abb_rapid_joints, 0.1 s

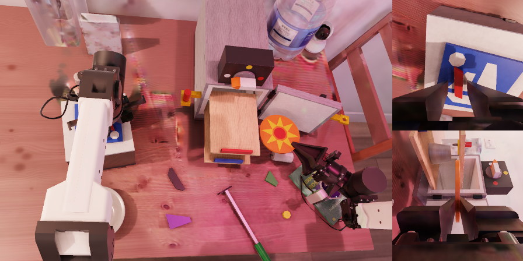R joints -3 115 34 83 -52 -89, 408 -181 126, 65 76 0, 1 -1 100, 6. L joints -4 125 121 -73 -5 -24, 472 283 137, 21 7 -98, -35 94 0, 26. Camera 147 201 847, 38 -16 -91, -6 -99 15
T_ROB_R: MoveAbsJ [-2.6,114.9,33.5,82.6,-51.6,-89.2], vmax, fine, tool0;
T_ROB_R: g_MoveTo 5.9;
T_ROB_L: MoveAbsJ [-3.9,124.9,120.8,-72.9,-4.7,-24.0], vmax, fine, tool0;
T_ROB_L: g_MoveTo 26.3;

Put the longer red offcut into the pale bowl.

T_ROB_R: MoveAbsJ [-0.7,118.1,35.4,84.5,-51.5,-89.3], vmax, fine, tool0;
T_ROB_R: g_MoveTo 0.0;
T_ROB_L: MoveAbsJ [-4.0,124.5,120.0,-71.6,-5.2,-24.1], vmax, fine, tool0;
T_ROB_L: g_MoveTo 27.0;
